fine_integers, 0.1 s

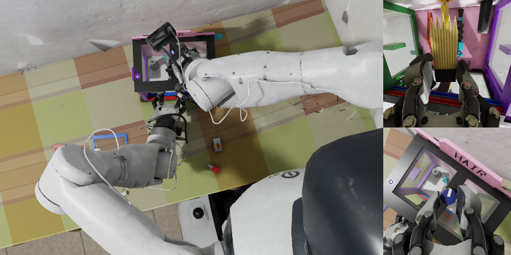R 493 156 230, 59 27 -76, 42 -91 0, 26. L 430 183 122, 86 -36 -35, 39 92 1, 34. Camera 209 171 1185, 8 -1 -100, -25 -97 -1
49281,15556,23021,-27527,-6091,-10114,2559,42999,18274,12166,3980,18947,-2571,3434

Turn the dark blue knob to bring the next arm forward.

49281,15556,23019,-27542,-6045,-10102,0,43000,18275,12165,3978,18947,-2571,0
